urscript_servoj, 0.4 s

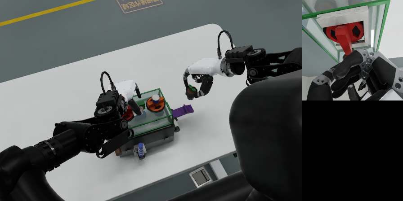R joints 83 -49 -9 92 -65 15 -17, 447 -172 176, -14 65 -75, 98 20 -1, 36, tips -68 110 187, -75 170 205, -73 119 151, -92 124 140, -112 129 130. L joints -85 21 11 -86 52 12 31, 462 -1 194, -11 -66 -74, 97 -22 6, 32, tips 49 112 185, 52 180 196, 53 126 143, 74 131 135, 94 134 126. Camera -26 173 968, 51 -22 -83, -39 -92 0
servoj([1.4437, -0.8518, -0.1636, 1.5992, -1.1431, 0.2673, -0.2906]) # right
rq_move(155) # right
set_thumb([-0.068, 0.110, 0.187]) # right
set_index([-0.075, 0.170, 0.205]) # right
set_middle([-0.073, 0.119, 0.151]) # right
set_ring([-0.092, 0.124, 0.140]) # right
set_little([-0.112, 0.129, 0.130]) # right
servoj([-1.4872, 0.3591, 0.1972, -1.5054, 0.9022, 0.2093, 0.5412]) # left
rq_move(165) # left
set_thumb([0.049, 0.112, 0.185]) # left
set_index([0.052, 0.180, 0.196]) # left
set_middle([0.053, 0.126, 0.143]) # left
set_ring([0.074, 0.131, 0.135]) # left
set_little([0.094, 0.134, 0.126]) # left

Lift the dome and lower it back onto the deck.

rq_move(255) # right
servoj([-1.5088, 0.3336, 0.2724, -1.4894, 0.8620, 0.2618, 0.5034]) # left
rq_move(156) # left
